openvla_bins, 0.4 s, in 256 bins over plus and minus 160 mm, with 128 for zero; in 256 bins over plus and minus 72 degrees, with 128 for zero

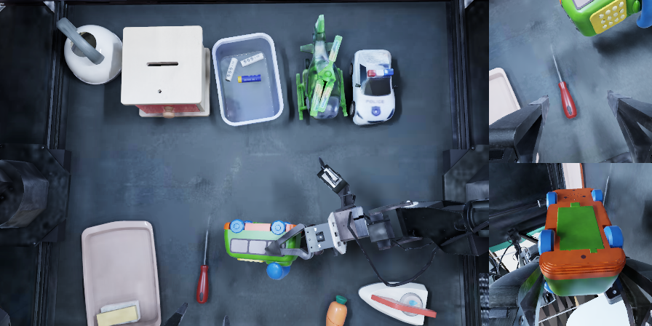R 56 144 614, -91 26 32, 38 18 91, 60. L -66 257 602, 18 -61 78, 95 32 3, 64. Camera 749, -4 -11 -99

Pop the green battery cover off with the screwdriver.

139 134 143 188 129 109 75 119 145 163 123 135 108 255
